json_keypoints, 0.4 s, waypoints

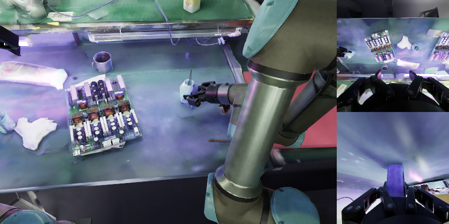R 526 -147 67, 56 60 -57, -73 69 0, 54. L 371 363 438, 50 -2 -87, 2 100 -1, 88. Camera -106 6 801, 59 -6 -80, -9 -100 1
{"right": {"points": [457.8, -219.4, 134.5, 552.6, -172.8, 66.6, 498.5, -122.0, 66.5]}, "left": {"points": [310.9, 365.3, 542.0, 371.9, 416.6, 437.4, 369.9, 309.0, 438.8]}}

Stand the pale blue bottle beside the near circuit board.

{"right": {"points": [457.6, -219.1, 129.4, 537.9, -158.8, 61.5, 513.4, -135.7, 61.4]}}
